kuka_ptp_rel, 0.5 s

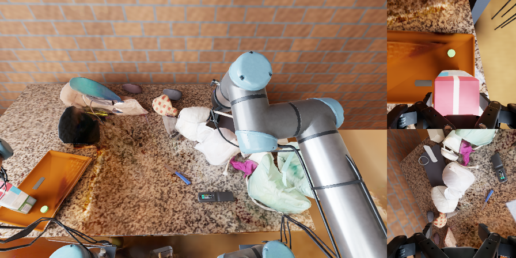R joints 100 -112 93 -103 -89 -59, 407 -134 527, 52 12 -85, -81 37 -45, 87. L joints 131 -89 112 -112 -90 -36, 265 758 187, 0 0 -100, -97 23 0, 87. Camera -75 -48 998, 64 -2 -77, -2 -100 2

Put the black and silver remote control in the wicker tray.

R: GRIP(87.4)
L: PTP_REL {A1 0.01, A2 -1.25, A3 -2.45, A4 3.66, A5 0.00, A6 0.01}
L: GRIP(87.4)
